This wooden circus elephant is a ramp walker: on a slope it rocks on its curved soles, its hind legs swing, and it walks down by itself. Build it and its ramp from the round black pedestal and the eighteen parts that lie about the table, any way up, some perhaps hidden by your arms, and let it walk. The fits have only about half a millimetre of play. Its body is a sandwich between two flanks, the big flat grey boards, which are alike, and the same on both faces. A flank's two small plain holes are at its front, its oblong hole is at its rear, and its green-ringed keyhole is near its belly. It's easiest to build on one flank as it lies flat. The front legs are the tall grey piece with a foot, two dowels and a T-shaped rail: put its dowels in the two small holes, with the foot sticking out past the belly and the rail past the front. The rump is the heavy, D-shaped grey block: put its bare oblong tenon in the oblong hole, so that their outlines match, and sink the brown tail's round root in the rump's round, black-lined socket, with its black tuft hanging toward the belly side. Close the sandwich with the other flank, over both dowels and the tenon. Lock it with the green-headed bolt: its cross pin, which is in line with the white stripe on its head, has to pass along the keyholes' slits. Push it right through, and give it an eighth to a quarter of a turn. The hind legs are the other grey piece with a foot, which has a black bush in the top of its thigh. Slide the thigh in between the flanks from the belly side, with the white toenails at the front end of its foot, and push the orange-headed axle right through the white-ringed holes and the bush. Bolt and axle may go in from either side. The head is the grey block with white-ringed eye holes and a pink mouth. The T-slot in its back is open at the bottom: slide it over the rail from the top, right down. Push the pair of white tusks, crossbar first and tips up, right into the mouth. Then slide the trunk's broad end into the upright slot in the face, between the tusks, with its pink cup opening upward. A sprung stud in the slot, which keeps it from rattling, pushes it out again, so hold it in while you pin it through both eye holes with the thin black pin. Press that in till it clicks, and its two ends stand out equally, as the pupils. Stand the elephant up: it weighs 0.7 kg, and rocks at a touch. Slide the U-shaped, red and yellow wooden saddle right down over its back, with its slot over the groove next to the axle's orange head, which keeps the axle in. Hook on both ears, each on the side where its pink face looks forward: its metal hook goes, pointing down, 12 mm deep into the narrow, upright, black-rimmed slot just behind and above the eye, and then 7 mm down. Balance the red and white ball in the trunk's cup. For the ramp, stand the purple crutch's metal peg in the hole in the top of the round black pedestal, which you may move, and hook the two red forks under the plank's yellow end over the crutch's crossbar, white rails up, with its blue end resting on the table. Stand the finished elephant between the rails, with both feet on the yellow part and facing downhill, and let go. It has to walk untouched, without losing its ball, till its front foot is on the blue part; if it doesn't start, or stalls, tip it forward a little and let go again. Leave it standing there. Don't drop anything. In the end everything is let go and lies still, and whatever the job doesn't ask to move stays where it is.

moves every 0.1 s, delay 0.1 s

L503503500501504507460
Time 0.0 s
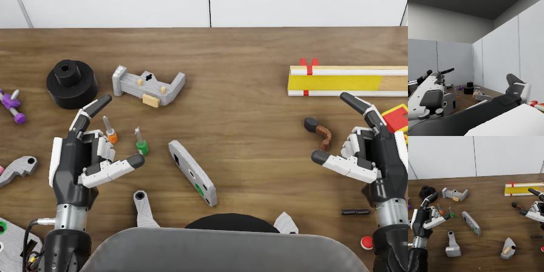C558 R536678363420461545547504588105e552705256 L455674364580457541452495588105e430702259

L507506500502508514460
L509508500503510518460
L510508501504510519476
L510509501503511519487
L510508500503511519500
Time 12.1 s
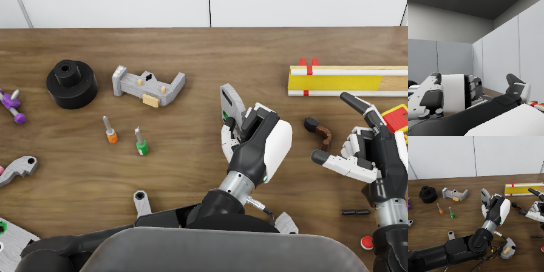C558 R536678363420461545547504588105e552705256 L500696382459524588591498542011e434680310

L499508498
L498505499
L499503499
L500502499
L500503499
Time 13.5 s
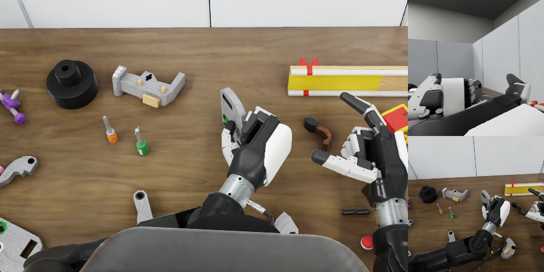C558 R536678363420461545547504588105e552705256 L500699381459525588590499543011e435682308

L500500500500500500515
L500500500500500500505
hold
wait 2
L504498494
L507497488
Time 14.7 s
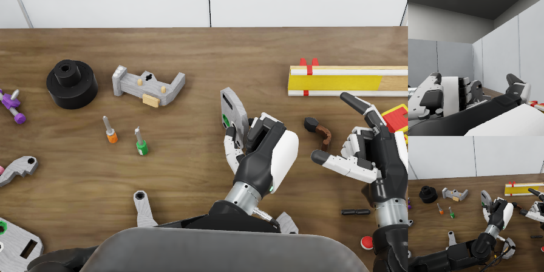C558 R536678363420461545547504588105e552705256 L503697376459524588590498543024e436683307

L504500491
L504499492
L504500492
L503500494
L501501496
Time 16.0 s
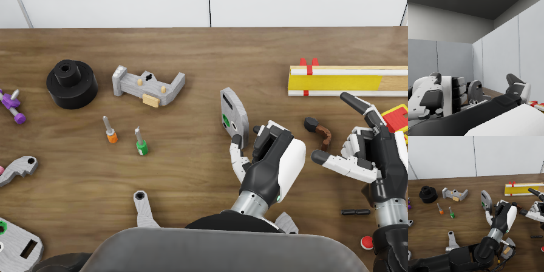C558 R536678363419461544546503589105e554704258 L504696372459525588590500543024e436683306

R490504509504491490500 L496461501498500495500
R489503510504491490500 L492458503498500493500
R488504509503490490500 L490458502497500492500
R489503509503491490500 L489459502498500492500
R490503509503491489500 L486459503498500491500
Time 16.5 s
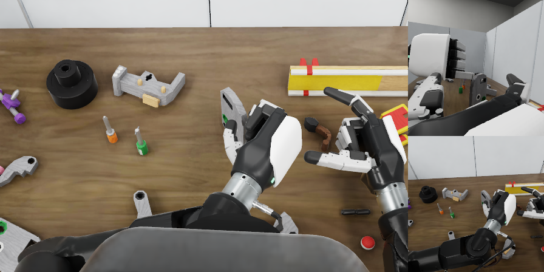C558 R532681367408474529532492594105e561702264 L501679372462535586590493543024e432679311

R489503509503490489500 L484461502498500490500
R489503509503490490500 L482462503499499490500
R489503509503491489500 L477465501499499490500
R489503509503491489500 L473468500499499489500
R490502509503491489500 L471470501500499489500
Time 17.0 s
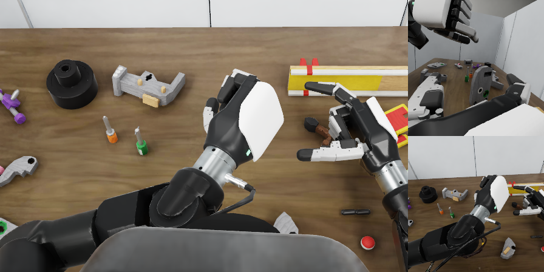C558 R527683370401490514515484598105e569699273 L493664371469545584588481543024e425674313

R490502509502491489500 L466478499502498489500
R489502509502491488500 L462486497503498489500
R490502509502491489500 L462493495502499490500
R490502509502491489500 L462503493503498492500
R490503509501491488500 L462511491504498493500
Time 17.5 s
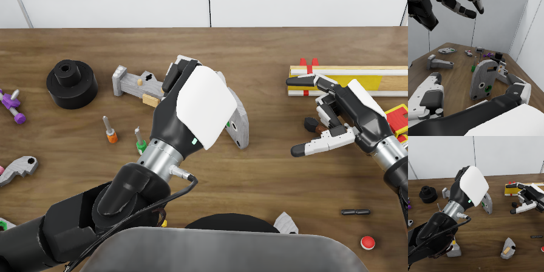C558 R523685374400508499498481598105e574693283 L477657370475545585583465543024e412674306

R490502508501492489500 L464517490503498494500
R489501509501492489500 L469526491502498496500
R489502509501492488500 L475532492502498497500
R490501508501492488500 L480536493501499498500
R489501509501491486500 L487526496e500517469
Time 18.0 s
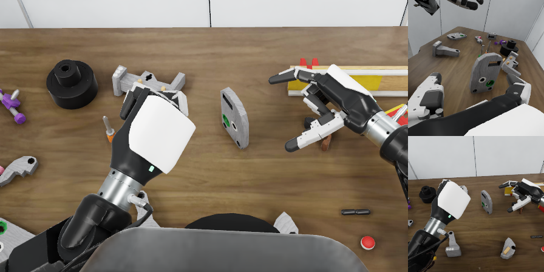C558 R518687377405527486482483597105e577686294 L466667367477542588580456542024e401680291

R487503511500490483500 L493512499e506514481
R485503513499489482500 L496502500
R485501513499489482500 L498499501
R485502514499490482500
R485502514499491481500
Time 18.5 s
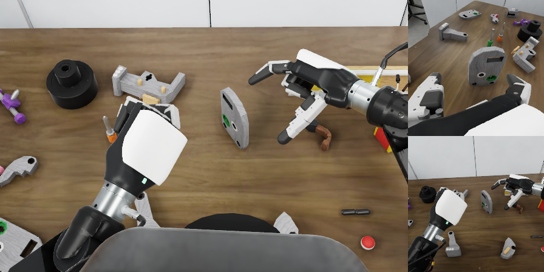C558 R513691382420552470462494592105e576675308 L464670366477543587579457543024e401684284

R485502513498492481500 Le506506496
R483500511498492483500 Le506506495
R488498508499495489500
R491500504499497493500
R493504501499498494500
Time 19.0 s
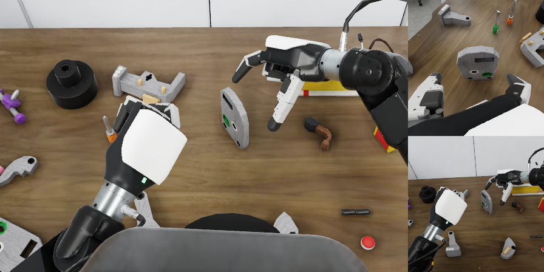C558 R508691386437567461453507588105e570664319 L463670366477543587579456543024e402685283

R494508500498499495500
R492507499499498496500
R492505499499498496500
R493505499499498496500
R494504499499499497500
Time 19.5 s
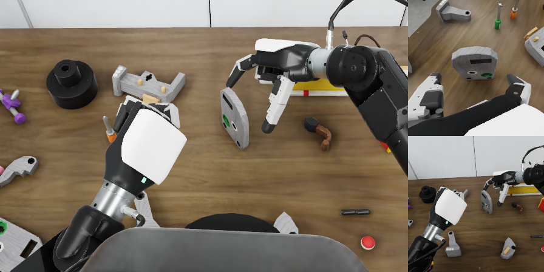C558 R505694386442570458452512587105e567662321 L463670366477542587579456543024e403685283

R497502500
R499501500 Le504503498
R500501500 Le504503498
hold
hold
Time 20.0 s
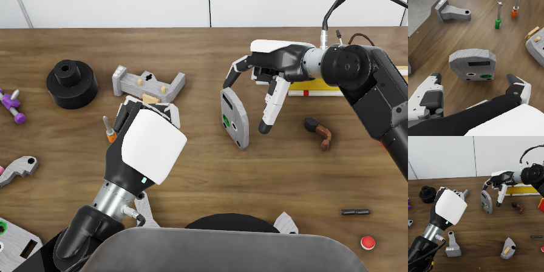C558 R505695386443571458452513587105e566662322 L463670366476542587579456543024e403686282

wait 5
R497504498
R494507496
R493508495
R494508494
R496506496
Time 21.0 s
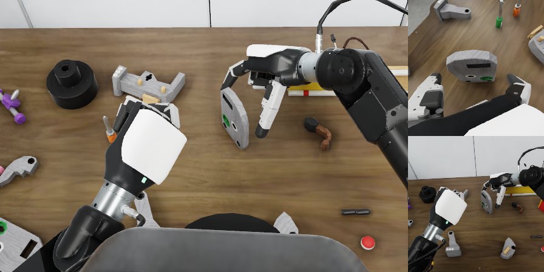C558 R503697385444571457452514586105e565663321 L463670366476542587579456543024e403686282

R496506497
R496506497
R495506496
R497505497
R498503498500500500478
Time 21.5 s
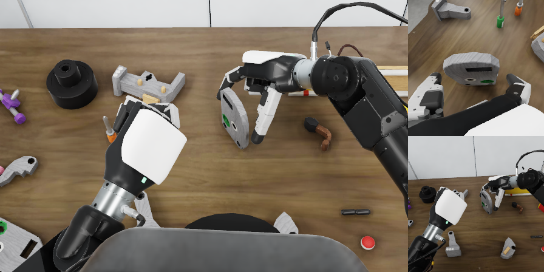C558 R501699384444571457452514586105e565665320 L463670366476542587579456543024e403686282

R500501499501500500478
R500500500501500500491
hold
hold
hold
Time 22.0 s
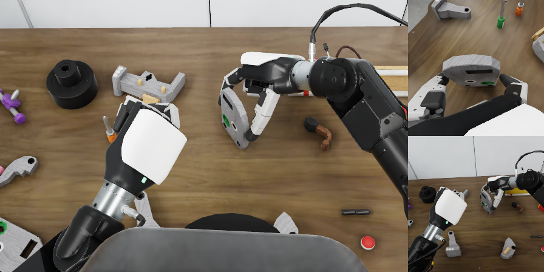C558 R501700383444571457452514586084e565665320 L463670366476542587579456543024e403686282

hold
R500501500500500500491
R499500500500500500491
R500500500
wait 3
R500500500500500500487
R500500500500500500487
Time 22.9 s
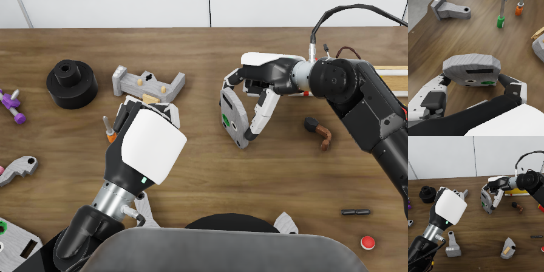C558 R501700383444571457452514586077e565665320 L463670366476542587579456543024e403686282

R500500500500500500489
R500500500500500500489
R500500500500500500489
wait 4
R500486499
R500471499502500499490
R499472498509501496490
R499478498517503493490
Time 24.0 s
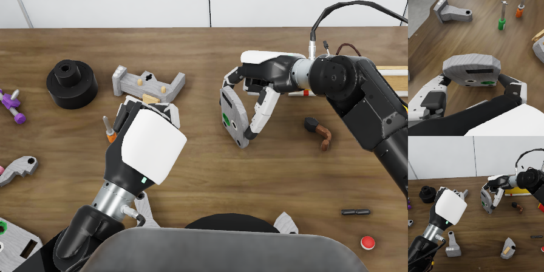C558 R501694383446575461453513588077e567666319 L463670366476542587579456543024e403686282

R498489494519502492490
R497497489517501492490
R497500489517500493490e502521485
R497499490518500493490e498524483
R496500489517499495490
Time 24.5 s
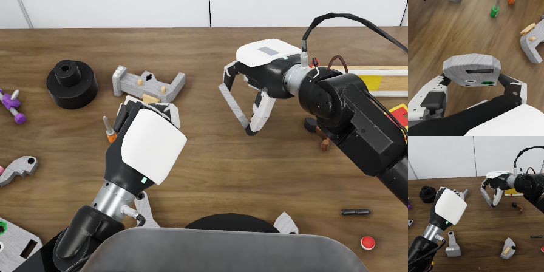C558 R502692382460591491457490590077e570670315 L463670366476542587579456543025e403686282

R495500487516498494490
R497501489517497493490
R498502490517496493490e496522481
R499503491517495493490e494525478
R497504489515495495490
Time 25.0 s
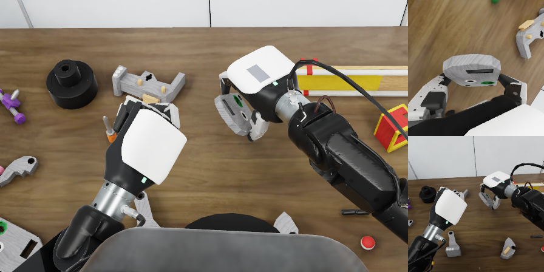C558 R502692379474595519450470581077e571678308 L463670366476542587579456543025e403686282

R497504489516494494490
R498503491517493493490
R498504491516491493490e502515481
R500506491515491493490e502515480
R500506491514491494490
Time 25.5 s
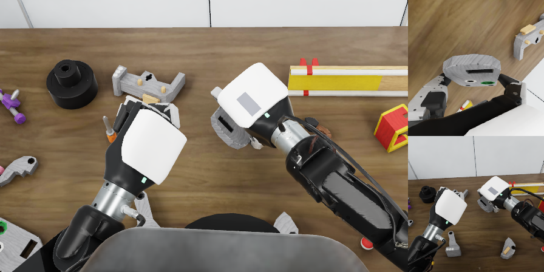C558 R501693376482589543436456563077e573684300 L463670366476542587579456543025e403686282

R501504493515491493490
R501504494515490492490
R501506493514489492490
R501507493513487492490
R503507494512487492490
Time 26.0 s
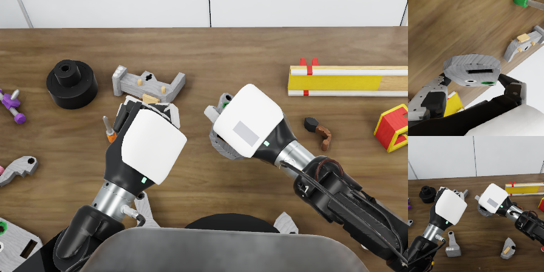C558 R500693373482577562421451537077e578684296 L463670366476542587579456543025e403686282

R503506496512487492490
R503505496512487492490
R502504496511486491490
R502504497510485491490
R502503498510484491490
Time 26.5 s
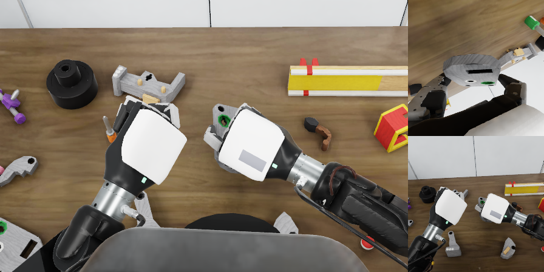C558 R500696370475567570409459507077e584680297 L463670366476542587579456543025e403686282

R502503499510485491490
R503504499509485491490
R502503498508484491490
R502503498507483491490e505472522
R502503499506483490490e503469525
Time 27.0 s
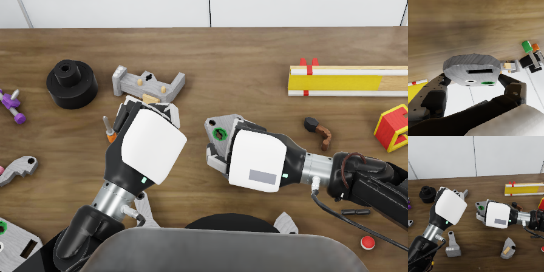C558 R500699367464562570407473476077e587671303 L463670366476542587579456543025e403686282

R502503500506483489490
R502502501505483490490
R501502501504483490490
R501503500503483490490
R499504499502483490490e485468527
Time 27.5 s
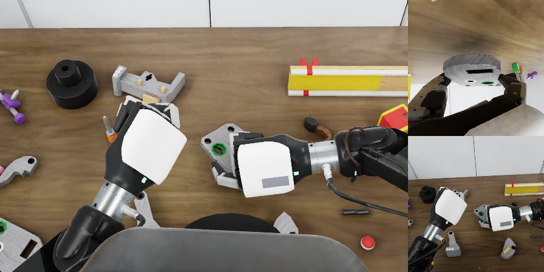C558 R500702364455565562415491448077e586660313 L463670366476542587579456543025e403686282

R499504499502483489490e481467528
R500507503502489492490
R499507505502495496490
R499508504501498498490
R499508501e492494506
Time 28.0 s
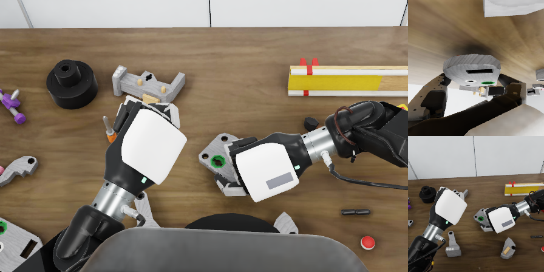C558 R500707363453569554425500434077e581653320 L463670366476542587579456543025e403686282

R498506501500499500490e493493506
R499506502501498499490
R499505502
R499503503501499499490
R499501502
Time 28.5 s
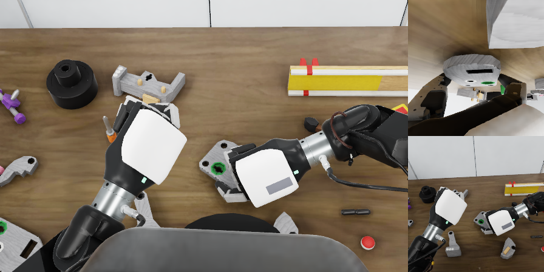C558 R500710363452570553426500433077e578652322 L463670366476542587579456543025e403686282

R499499502
R499497502
R499497502
R499497503
R499498502
R499498501
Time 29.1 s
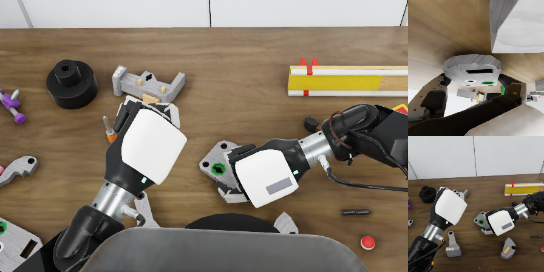C558 R500710363453570553426501432077e578653322 L463670366476542587579456543025e403686282

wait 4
R499503500
R499506500501501501490
R499506499
R500508498
R500509499501501501490
R499507499
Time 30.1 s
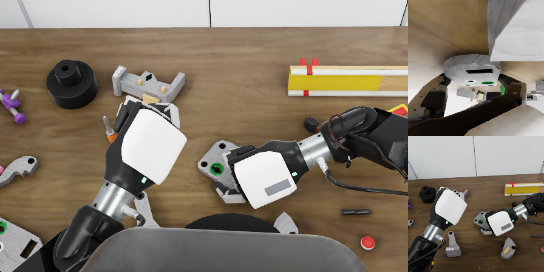C558 R499711364452568555426502433077e577654322 L463670366476542587579456543025e403686282

R500505498
R501504498
R501504498
R501504498
R500503499
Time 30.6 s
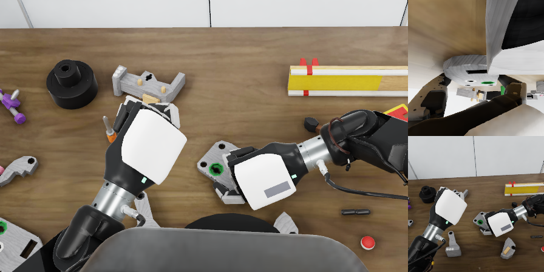C558 R499712364451567555426501433077e577655321 L463670366476542587579456543025e403686282

R500502499
R500502499
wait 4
R500501499500500500527
R500501499499500500527
R500501499499500500514
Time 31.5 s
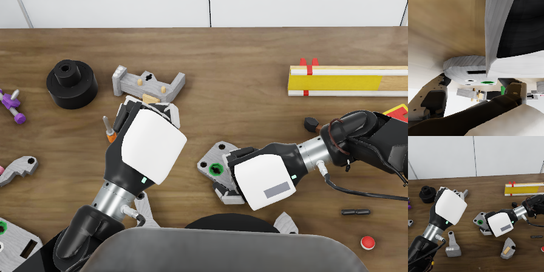C558 R499712364451567555426501433083e577655321 L463670366476542587579456543025e403686282

R503501501500500499505
R503501501
R503501501
R502501501
R508491493
R515481486
R513482489
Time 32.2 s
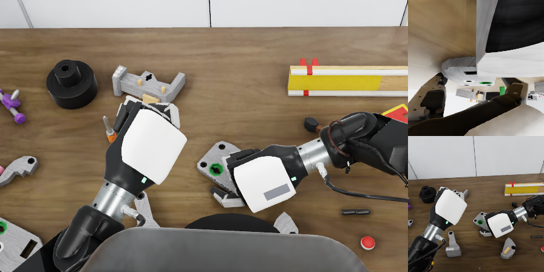C558 R502712361453569555425502433090e579654321 L463670366476542587579456543025e403686282

R503486496
R495490500
R494491500
R495492500
R495492501
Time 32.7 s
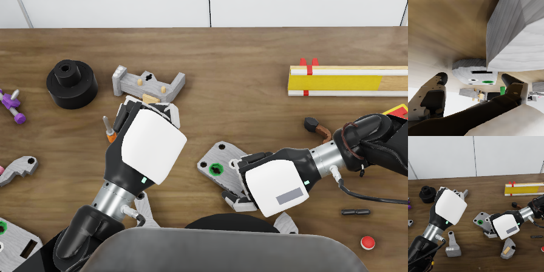C558 R504710359453569555426502433090e584652319 L463670366476542587579456543025e403686282

R496494501
R497496501
R498497500
R499498500
hold
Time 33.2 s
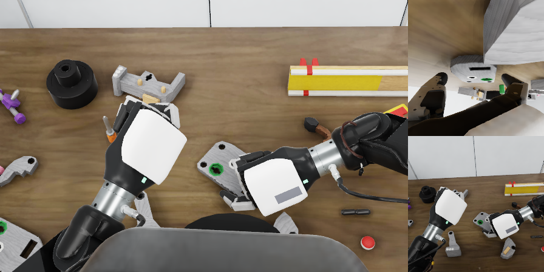C558 R503709360452569555426502433090e584651319 L463670366476542587579456543025e404686282

hold
hold
L500507512493496501540
L499515525487493501540
L500510522490494501525
L500508524491494500509
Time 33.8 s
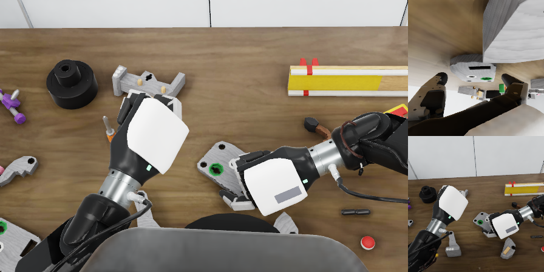C558 R503709360452568555426502433090e584651319 L463675372470552580577463553061e407685288

L500514529487493500506
L499511523490494501500
L500508525490494501500
L500513528486493500500
L499510523490494501500
